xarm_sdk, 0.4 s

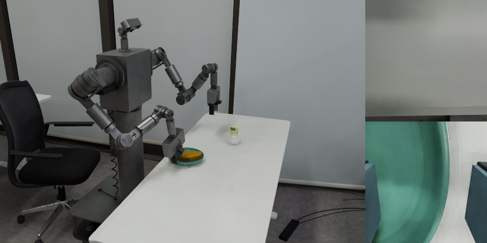R 332 -90 45, 4 26 -97, -16 -95 -26, 41. L 395 405 168, 3 -3 -100, 1 -100 3, 82. Camera 951 -1673 877, -33 88 -34, 94 35 0
right.set_servo_cartesian([331.6, -90.1, 45.1, -164.9, 0.4, -9.6])
right.set_gripper_position(426)
left.set_servo_cartesian([395.1, 404.7, 168.3, 178.4, -1.6, 0.4])
left.set_gripper_position(850)

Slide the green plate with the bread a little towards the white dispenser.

right.set_servo_cartesian([334.1, -89.6, 33.8, -165.0, 0.5, -9.7])
right.set_gripper_position(0)
left.set_servo_cartesian([395.2, 404.7, 168.4, 178.4, -1.6, 0.4])
